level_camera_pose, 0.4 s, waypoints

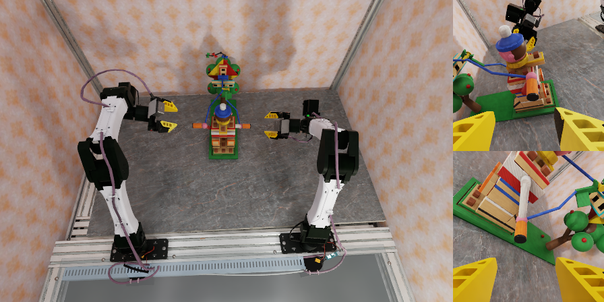R 173 828 632, -94 25 23, -1 -70 72, 55. L -191 715 578, 94 32 9, 0 27 -96, 54. Camera 956, 0 85 52, 100 0 0
R543707408406525523499430572055 L452679395594532509500527404054

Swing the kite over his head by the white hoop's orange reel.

R544704409406524525499427568054 L452679394594533509500525403055
